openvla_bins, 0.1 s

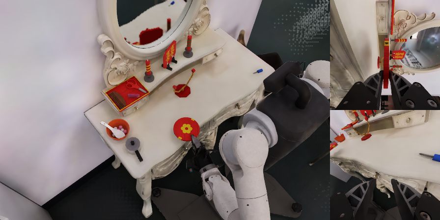R 539 -112 1450, -84 19 52, 35 -55 76, 33. L 131 127 1288, -35 -80 49, 0 -52 -85, 9. Camera 1357, 0 -52 -85

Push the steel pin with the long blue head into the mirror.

129 122 133 137 124 110 105 128 128 128 128 128 128 0
